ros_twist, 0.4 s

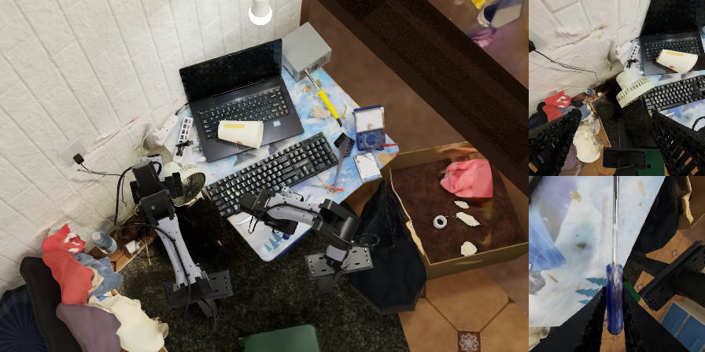R 134 -96 454, -6 -35 -94, -56 -76 32, 22. L 269 275 710, 53 2 -85, 1 -100 -2, 93. Camera -355 84 2518, 31 -6 -95, -19 -98 0

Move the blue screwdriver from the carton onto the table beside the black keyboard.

right_twist: {linear: {x: 0.003, y: 0.051, z: -0.061}, angular: {x: -0.04, y: -0.07, z: -0.03}}
right_gripper: {position: 0.015}
left_twist: {linear: {x: 0.000, y: 0.000, z: 0.000}, angular: {x: 0.00, y: 0.00, z: 0.00}}
left_gripper: {position: 0.094}
